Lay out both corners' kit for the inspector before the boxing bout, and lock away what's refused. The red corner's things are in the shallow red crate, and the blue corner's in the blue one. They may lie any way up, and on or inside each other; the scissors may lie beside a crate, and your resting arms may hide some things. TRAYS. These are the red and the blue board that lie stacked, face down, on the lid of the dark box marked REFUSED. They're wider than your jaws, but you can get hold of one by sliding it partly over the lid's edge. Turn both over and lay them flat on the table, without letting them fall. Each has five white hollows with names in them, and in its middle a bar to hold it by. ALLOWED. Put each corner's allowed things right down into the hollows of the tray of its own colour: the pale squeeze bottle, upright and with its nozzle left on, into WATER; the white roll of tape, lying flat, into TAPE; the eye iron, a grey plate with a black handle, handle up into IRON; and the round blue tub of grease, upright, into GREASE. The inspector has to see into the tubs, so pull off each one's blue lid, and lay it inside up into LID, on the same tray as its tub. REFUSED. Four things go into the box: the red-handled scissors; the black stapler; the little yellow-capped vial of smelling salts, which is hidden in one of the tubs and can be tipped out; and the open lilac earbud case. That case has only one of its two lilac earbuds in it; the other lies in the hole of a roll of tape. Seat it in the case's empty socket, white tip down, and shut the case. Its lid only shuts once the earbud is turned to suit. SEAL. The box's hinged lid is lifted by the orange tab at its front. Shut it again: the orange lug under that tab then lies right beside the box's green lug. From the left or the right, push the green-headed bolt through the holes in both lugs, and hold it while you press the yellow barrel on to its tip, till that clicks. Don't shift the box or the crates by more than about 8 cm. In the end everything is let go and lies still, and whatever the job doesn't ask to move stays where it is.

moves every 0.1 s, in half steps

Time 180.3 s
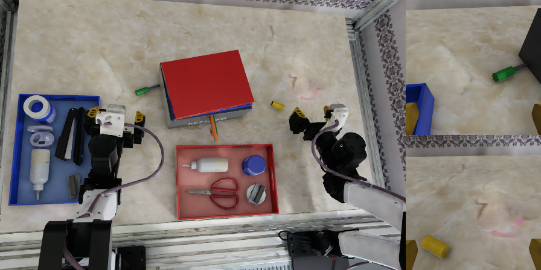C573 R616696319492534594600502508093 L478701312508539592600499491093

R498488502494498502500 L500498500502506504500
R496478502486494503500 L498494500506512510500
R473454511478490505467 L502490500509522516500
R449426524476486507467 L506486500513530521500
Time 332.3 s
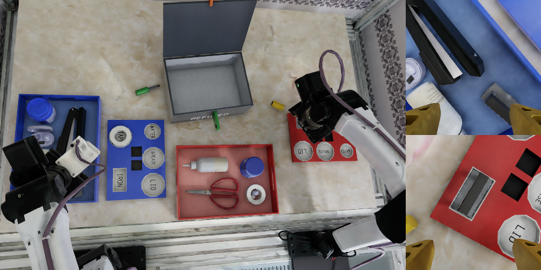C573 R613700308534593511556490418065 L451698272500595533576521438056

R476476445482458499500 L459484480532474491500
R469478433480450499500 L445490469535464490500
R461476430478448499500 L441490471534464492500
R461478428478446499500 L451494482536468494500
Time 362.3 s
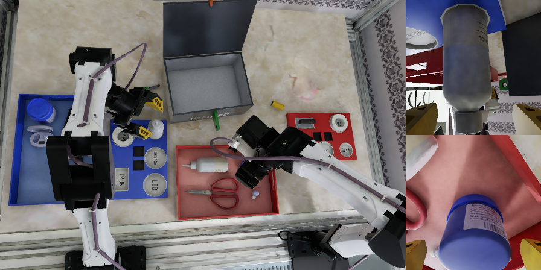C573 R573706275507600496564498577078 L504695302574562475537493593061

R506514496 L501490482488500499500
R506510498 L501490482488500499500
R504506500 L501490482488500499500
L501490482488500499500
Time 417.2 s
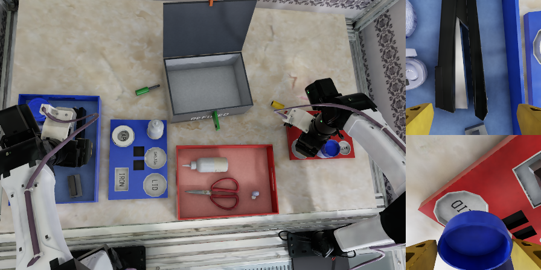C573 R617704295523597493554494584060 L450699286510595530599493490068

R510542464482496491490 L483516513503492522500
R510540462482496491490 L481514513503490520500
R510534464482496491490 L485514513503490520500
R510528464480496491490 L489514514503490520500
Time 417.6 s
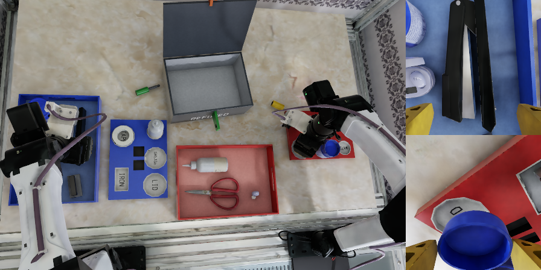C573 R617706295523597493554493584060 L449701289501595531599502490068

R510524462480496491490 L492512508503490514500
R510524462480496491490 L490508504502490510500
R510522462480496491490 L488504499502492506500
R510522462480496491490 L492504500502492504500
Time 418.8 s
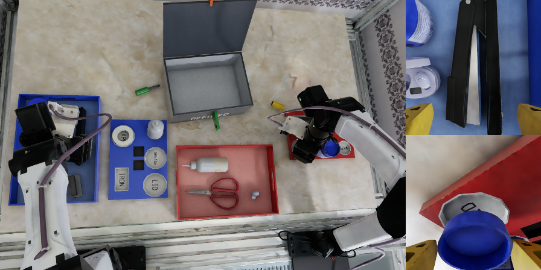C573 R619710290527595485553498585060 L448703289495595531600508494068

hold
hold
hold
hold
hold
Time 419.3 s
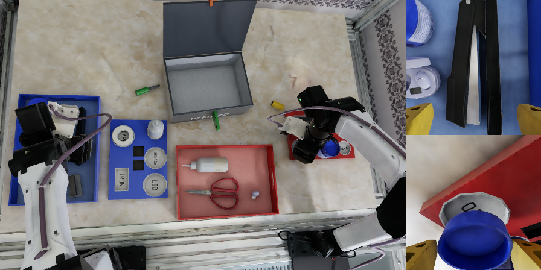C573 R619710290527595485552498585060 L448703289495595531600508494068

hold
R500504502 L502510510
R500512502500502500490 L501524518502502500500
R500518502 L501534522
R500522506 L501544520498504498500
R498520508 L501536512
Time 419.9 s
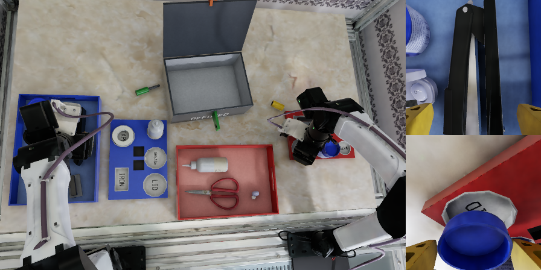C573 R619711288527595484552500585060 L448706292495594533599508493068

R497518512 L500524508
R493514516 L502514504
R489514518 L502514502
R485514519 L502520502
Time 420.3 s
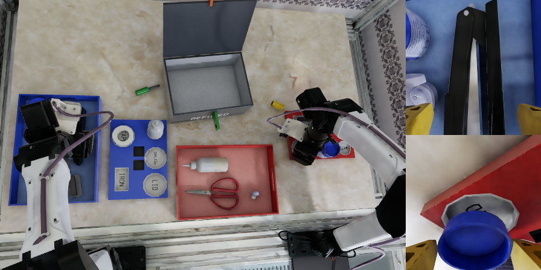C573 R619711288527595483552500585060 L448706293494594533599509493068

R483512521 L502528502
R483508523 L502532502
R485508523 L502532504
R485508521504504502490 L502528506
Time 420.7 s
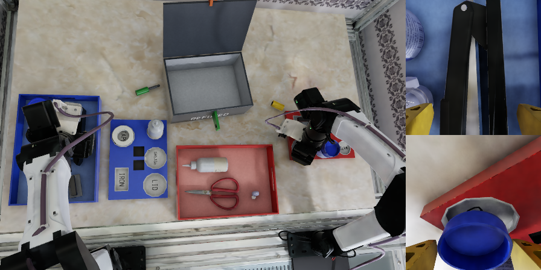C573 R619712289529594483551500586060 L448709293495594532599508493068

R485508521504504502490 L502522506
R485508519504504502490 L502522504
R485506517504504502490 L500524504
R487506513504504502490 L500524502
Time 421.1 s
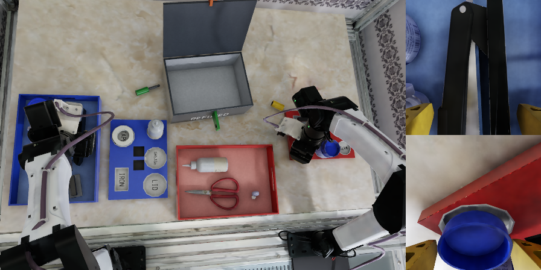C573 R618712290529594484551499586060 L447712294495594533599508492068

R492504510 L502520500
R496502508 L502514500
R496500508 L502510500
R496500506 L502510498
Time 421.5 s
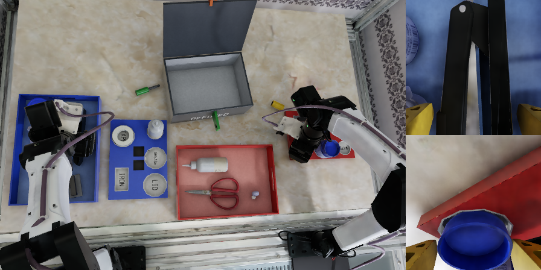C573 R617713291529594484553499585060 L447713295495594533599508492068

R496500506 L502510498
R498500504 L502510498
R498500504 L502506498
hold
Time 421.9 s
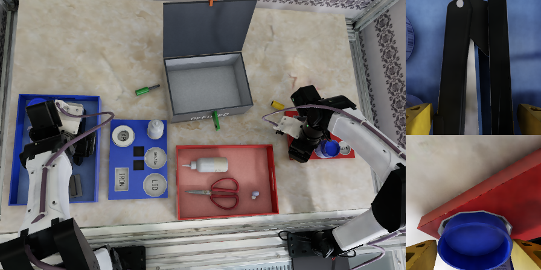C573 R617713291529594484553498585060 L447714294495595532599508492068

hold
hold
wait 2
R502502502502500502490 L500500500500500500460
R502506502 L500500500500500500460
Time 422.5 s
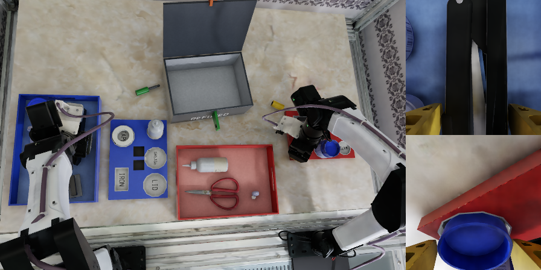C573 R617713291528595484553498585060 L447714294495595532599508492052

R502508502504500504490 L500500500500500500460
R502510504504500504490 L500500500500500500460
R502512504508500510490 L500478500500500500460
R500514502511500517490 L500458500
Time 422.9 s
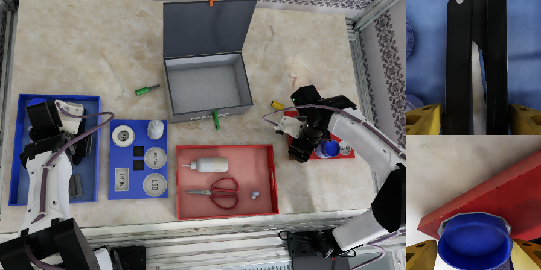C573 R617713291528595485553498585060 L447714294495595532599508492053

R498516500515500523490 L500430500
R498516502517500527490 L500402502
R496518502517500527490 L504390510506510502490
R496518502517498527490 L507388516512520505490
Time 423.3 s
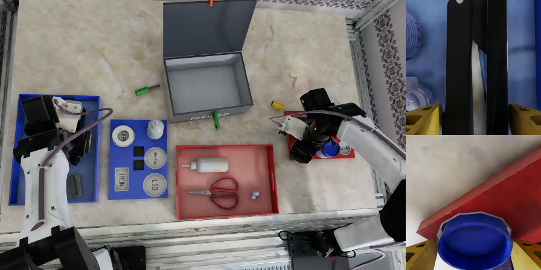C573 R617714291518598491554498584060 L448707294496596529599507491053

R498514500513498521490 L529394521514534507490
R500512500509498514490 L551400526512546505490
R500512500506498510490 L547416524512538503490
R500514500504498510490 L555416533514536501490
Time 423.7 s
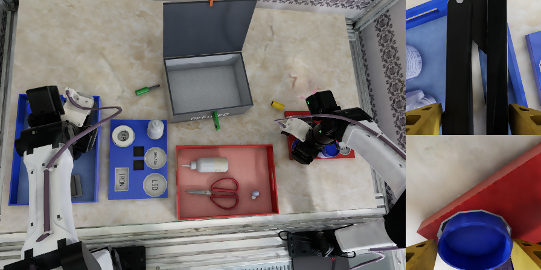C573 R617713291513599494554498584060 L453699297499595530596510473053

R500514500504498508490 L560418535514534501490
R500514500504498508490 L570414541514536501490
R500514500504498508490 L578416548516536501490
R500514500504498508490 L578426546514532501490
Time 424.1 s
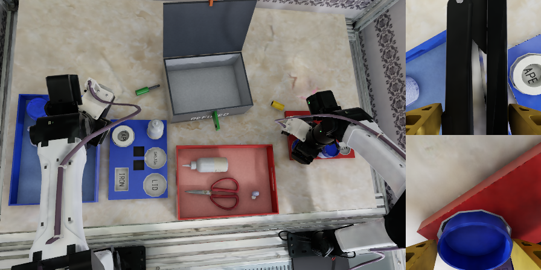C573 R617714291512599495554498584060 L464692302503594534589513457053

R500514500504498508490 L580436544510532498490
R502510498504498504490 L555450533508522498490
R502508492 L554456535506520498490
R502508494 L560458535506520498490
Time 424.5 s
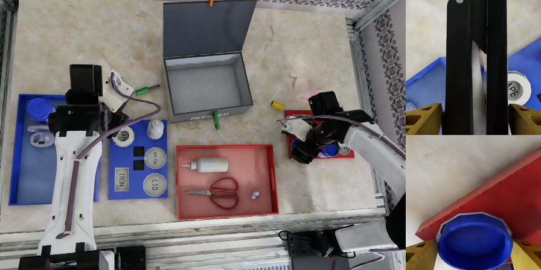C573 R617714292509600497554498584060 L474688307506594534583514446053

R502508494 L578452546508526498490
R502508492 L558454539510520498490
R502508492 L556454537510520498490
R502508494 L560456539508520500490
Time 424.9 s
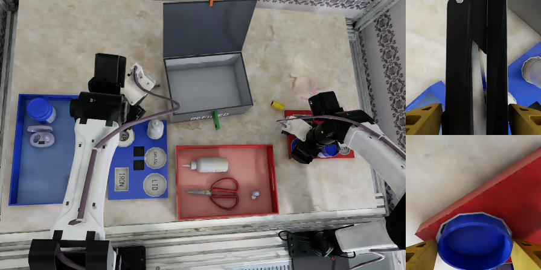C573 R617714292509600497553498584060 L484686312510593534577515437053

R502508492 L576454547508524500490
R502506494 L560458539508520500490
R502508492 L554460535508518500490
R502506494 L556462535508520500490
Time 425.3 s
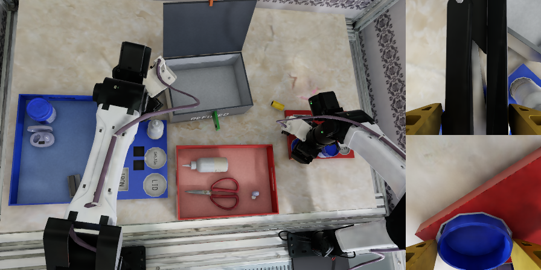C573 R617714292509600497553498584060 L495685317514593534569516429053

R502506494 L570462545508524500490
R502506492 L558464537510520500490
R502506492 L558464535510520500490
R502506494 L558464537508522500490
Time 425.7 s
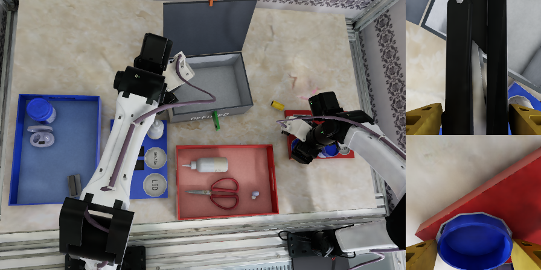C573 R617714292509600497553498585060 L505684322516593533561517422053

R502506494 L574462549510526500490
R502506494 L558466537510522500490
R502506494 L559472529508524500490
R502506494 L561474531508526500490
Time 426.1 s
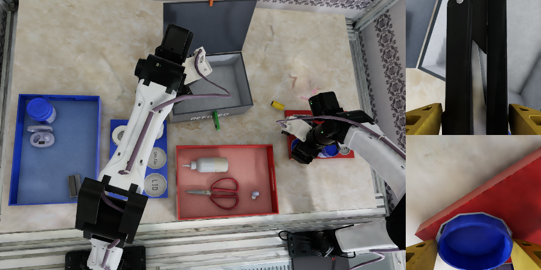C573 R617714292509600497553498585060 L514684327519593533552519417053

R502506494 L574474543510530500490
R502506494 L580482542510536500490
R502506494 L571486531508536500490
R502506494 L557488525506534498490
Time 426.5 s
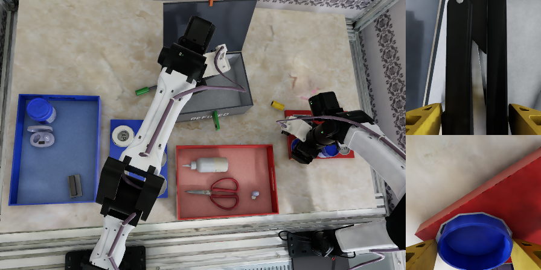C573 R617714292509600497553498585060 L527686335522592532536523410053

R502506494 L539482516504526498490
R502506494 L534482512504526496490
R502506494 L530484507504526496490
R502506494 L530486505504526494490
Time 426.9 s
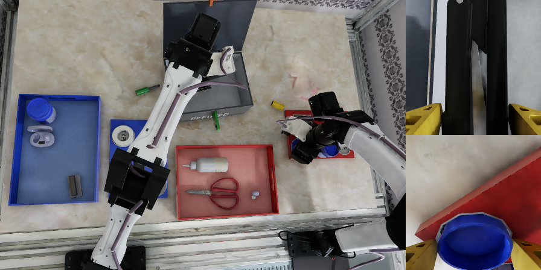C573 R617714292509600497553498585060 L530689337523592530526524406053

R502506494 L528486505504524494490
R502506494 L528484505504522494490
R502506494 L526478505506518492490
R502506494 L520478505506516492490
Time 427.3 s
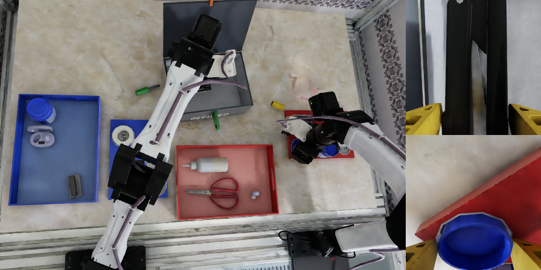C573 R617714292509600497553498585060 L532691338524593528518524405053

R502506494 L516480505506516492490
R502506494 L514484507506514492490
R502506494 L512484507504512492490
R502506494 L512484507504508492490
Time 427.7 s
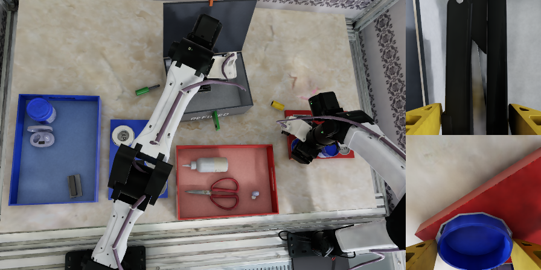C573 R617714292509600497553498585060 L532691337525593528513525404053

R502506494 L512484507504506490490
R502506494 L510482506504504490490
R502506494 L510482506504504490490
R502506494 L510480508504504490490
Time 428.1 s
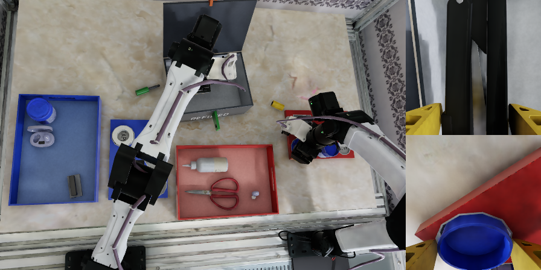C573 R617714292509600497553498585060 L533692337526593527512524404053

R502506494 L510478510506504492490
R502506494 L508480510506502494490
R502506494 L506480510506500494490
R502506494 L504482508506500496490
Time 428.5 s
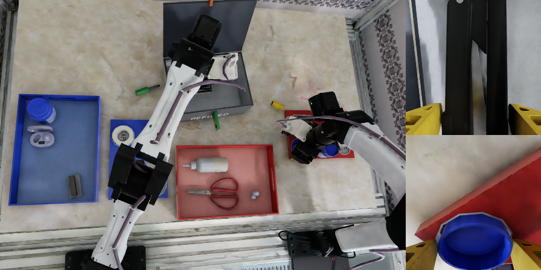C573 R617714292509600497553498585060 L534691337529592527511524404053

R502506494 L504482506
R502506494 L502484504
R502506494 L500486504
R502506494 L500488504
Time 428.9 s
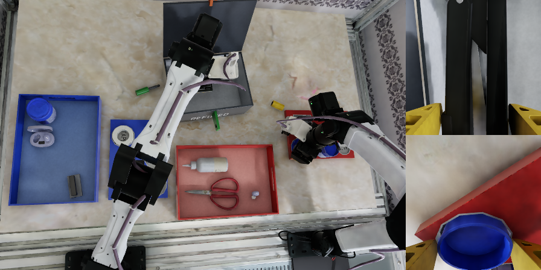C573 R617714292509600497553498585060 L534691338529591528511525404053

R502506494 L500490502
R502506494 L500492500
R502506494 L498494500
R502506494 L498494500
R502506494 L498494500
R502506494 L498494500
R502506494 L498494500
R502506494 L498494498
R502506494 L498496498
R502506494 L498496498
R502506494 L498496498
R502506494 L498496498
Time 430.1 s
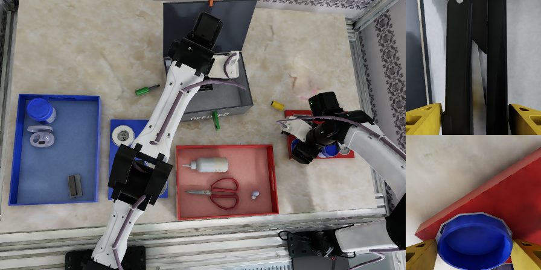C573 R617714292509600497553498585059 L534690338530591528512526404053

R502506494498500500514 L498520498498500502490
R502506494498500500512 L498546500494500502490
R500492494498500500511 L498574500492500504490
R500472492 L498602498490500506490
